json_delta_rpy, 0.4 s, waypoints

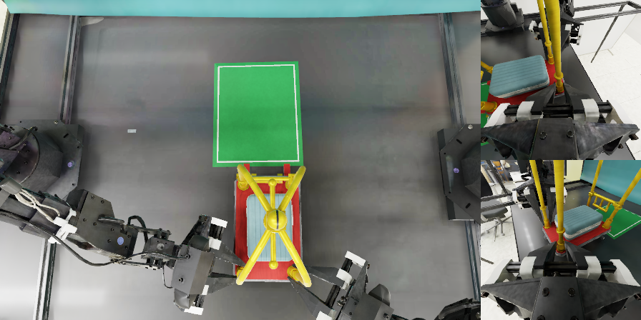R -196 -72 80, 44 83 -34, 88 -48 0, 15. L -194 26 82, -22 -84 -50, -97 25 1, 15. Camera -134 3 680, 23 5 -97, 2 -100 -4

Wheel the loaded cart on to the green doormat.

{"right": {"position": {"x": 168.3, "y": -1.2, "z": -1.1}, "rotation": {"roll": -0.4, "pitch": -1.2, "yaw": 3.5}, "grip": 0.00}, "left": {"position": {"x": 160.6, "y": -0.9, "z": -2.0}, "rotation": {"roll": -0.2, "pitch": -1.3, "yaw": 3.8}, "grip": 0.00}}
